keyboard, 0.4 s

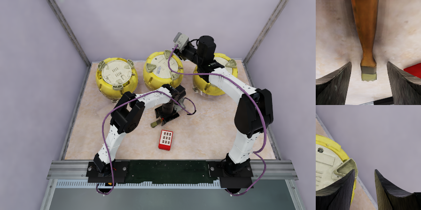R 69 534 645, -70 4 72, 57 -57 59, 30. L -12 840 378, -7 100 -5, 51 -1 -86, 55. Camera 852, -3 87 50, 100 4 0

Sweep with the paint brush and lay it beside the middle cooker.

R> x1 L> s1 x55
